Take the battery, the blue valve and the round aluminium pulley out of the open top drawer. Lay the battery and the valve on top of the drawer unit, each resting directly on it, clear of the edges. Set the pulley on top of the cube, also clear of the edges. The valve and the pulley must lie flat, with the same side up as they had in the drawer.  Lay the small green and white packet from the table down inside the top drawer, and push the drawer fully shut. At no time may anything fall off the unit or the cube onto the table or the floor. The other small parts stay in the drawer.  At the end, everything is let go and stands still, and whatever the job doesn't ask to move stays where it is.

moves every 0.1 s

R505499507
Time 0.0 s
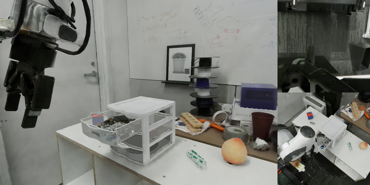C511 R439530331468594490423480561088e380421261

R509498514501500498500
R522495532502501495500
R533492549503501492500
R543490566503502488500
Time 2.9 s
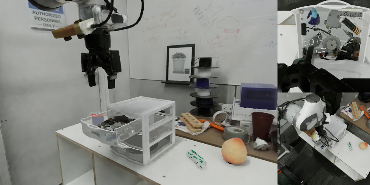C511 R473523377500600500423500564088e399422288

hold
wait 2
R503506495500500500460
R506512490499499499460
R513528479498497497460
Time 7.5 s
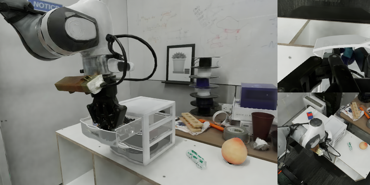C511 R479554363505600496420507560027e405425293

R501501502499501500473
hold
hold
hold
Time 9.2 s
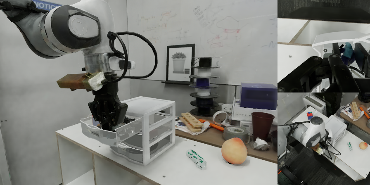C511 R479552364504600495421507561027e405425293

R501432510
R502426512
R512442523
R521460533
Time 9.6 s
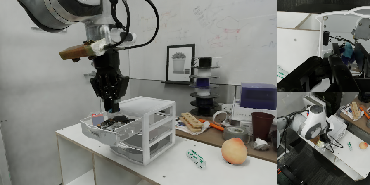C511 R481534369506600495421508560027e403424291

R535480549
R546494562
R547506564
R545512561
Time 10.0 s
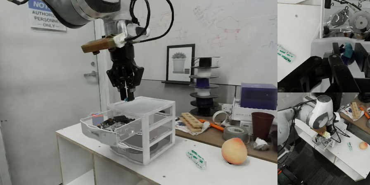C511 R493532384507600495421508561027e411429301

R533517545
R522517530
R512512516
R506506508
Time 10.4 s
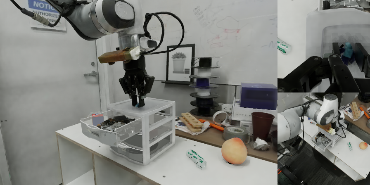C511 R500539392506600494421509561027e418437311

R503500504
hold
hold
hold
hold
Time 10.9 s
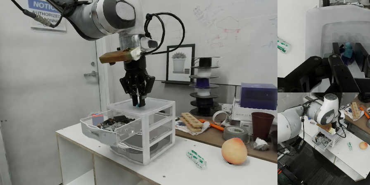C511 R500539393506600494421508561027e418438311

hold
R500500500501498500520
R500500500501498500520
R500500500501499500520
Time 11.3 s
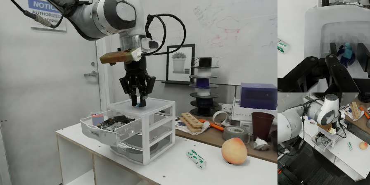C511 R500540393505600495421507560038e419438311

R501498500501500500513
R502495500501500499505
R501494500
R501495501
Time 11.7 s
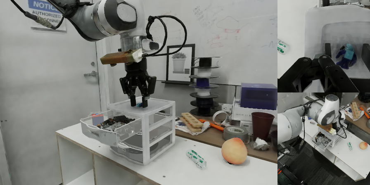C511 R500540393505600495421507560047e419438311

R500495500
R499496499
R499497499
R499498498
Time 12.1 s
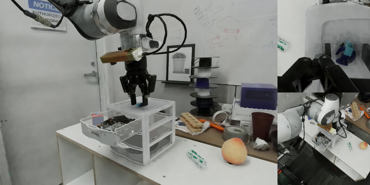C511 R500539393505600496420507560047e419438311

R499500498
R499501497
R499502497
R499502498
R499501498
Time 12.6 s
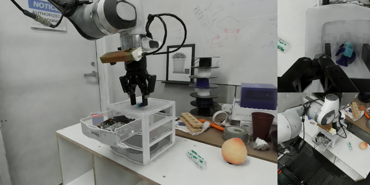C511 R500539393505600496420507560047e419438311

hold
hold
hold
hold
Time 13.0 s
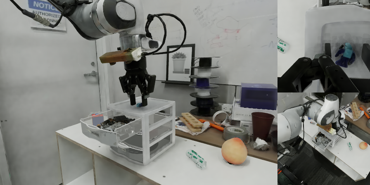C511 R500539393505600496420507560047e418437311

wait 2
R501493500
R501485500
R495478497
R488474493501500500500
R471480481504502501486
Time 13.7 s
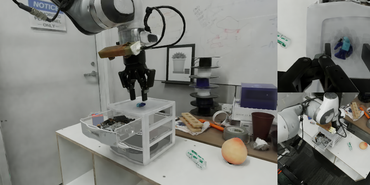C511 R499534393507600498420507560046e416435308

R454488470507504501486
R447499467509505501488
R443508466510506501500
R454520474507505502500
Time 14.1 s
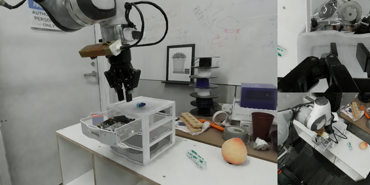C511 R487534386508600505422503562033e408428299

R467529482505504502500
R482536493503503502500
R492540501502503502500
R498535506502503502500
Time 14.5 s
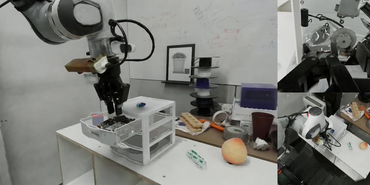C511 R481543381508599507422502562032e406426295

R501531509502503502500
R502520510502503502500
R502511510501503502500
R502505509501503502500
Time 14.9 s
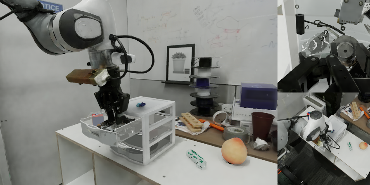C511 R481549381508599507422502563032e408427298

R502501509501503501500
R502501509501503501500
R502501509501503501500
R502501508
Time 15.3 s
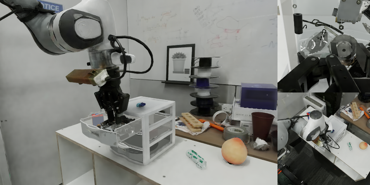C511 R480549382507599508423501564032e408427298

R503501506
R503502503
R503502501
hold
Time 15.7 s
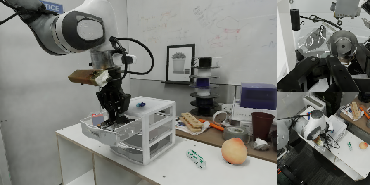C511 R481550384507599508424500565032e408428299

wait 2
R498499499
R498499498
R499499498
R499499498
R499499498
R499499498
R499499498
R499499498
R499499498
R499499498
R499499498
R499498499
R499498499
R500502499
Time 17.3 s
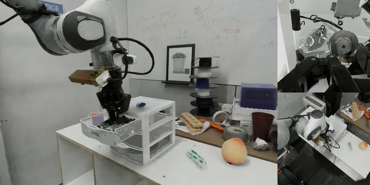C511 R481550384507599508424500565032e409428300

R501506500
R501509500
R501512500
R501512500
R502511501
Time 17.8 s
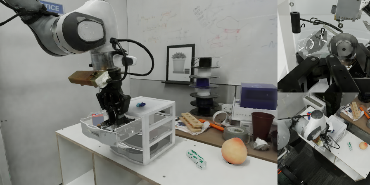C511 R481551383506600507424500565032e409428300

R503509502
R503507503
R503507503
R503507503
R503506503
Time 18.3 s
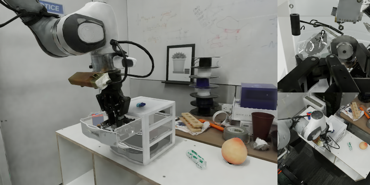C511 R481552383506600507424500565032e409428300

R503505503
R503503502
R502501501
R501501500501499500467
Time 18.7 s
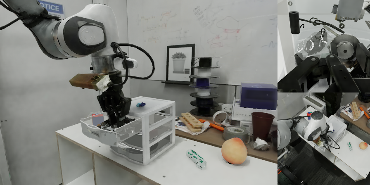C511 R482553384507599508424500565031e409429301

R500501500500499500467
R500501499500499501470
R499501499500499501476
R499501499500500501476
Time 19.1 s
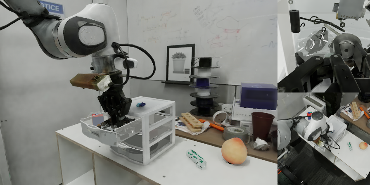C511 R482553384507599508424500565024e410429301

R499501499500500500476
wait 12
R497495496
R494488494
R491476489
R487464485
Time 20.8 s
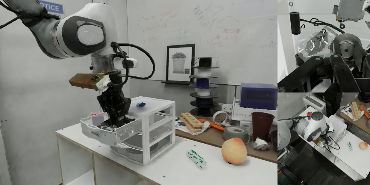C511 R481552383507599509424500565024e409428300

R489447488
R490433491
R488436503499498500490
R486443515499497500490
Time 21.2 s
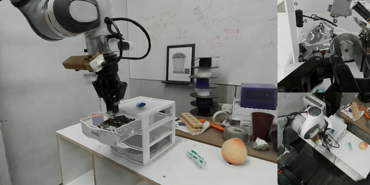C511 R479538382507599510423499564024e404425294

R481461538498491500490
R476477556498486500490
R473488572498480499490
R472495582498476499490
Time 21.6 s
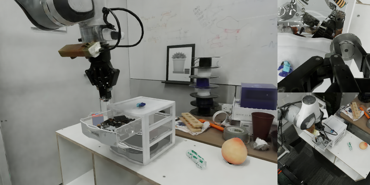C511 R470531398506599512414499552024e403426297

R474500586498476499490
R475502587498477499490
R476505586498483499490
R476507586498489499490
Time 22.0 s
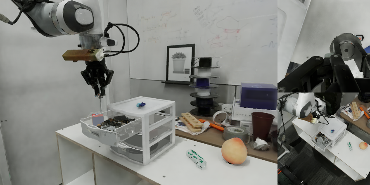C511 R460534422503599514405498532024e407433311

R475511585497494499490
R475514585497498498490
R475517584497500498490
R474518583497502498490
